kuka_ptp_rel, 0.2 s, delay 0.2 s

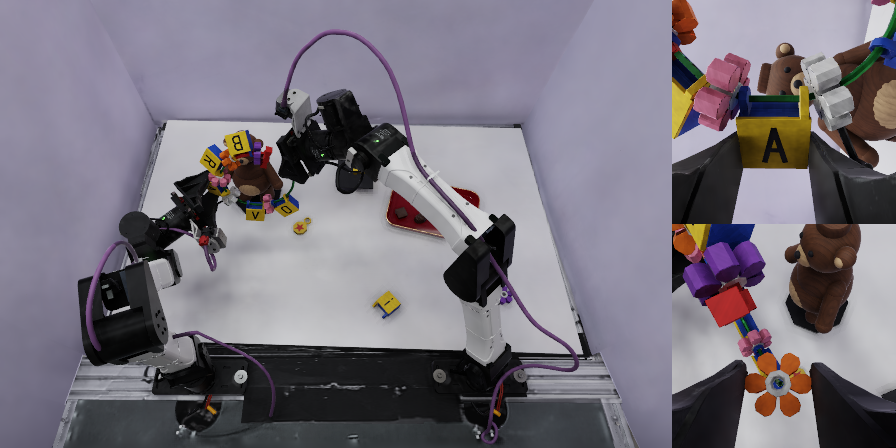R joints 41 116 122 -38 -22 -7, 373 106 288, 35 80 -49, 89 -44 -8, 44. L joints 19 85 26 70 67 67, 369 281 222, 67 -74 7, -11 -19 -97, 43. Camera -172 12 949, 52 0 -86, -1 -100 0

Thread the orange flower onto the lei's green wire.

R: PTP_REL {A1 0.40, A2 -0.35, A3 -2.15, A4 1.97, A5 0.37, A6 0.25}
R: GRIP(33.3)
L: GRIP(0.0)
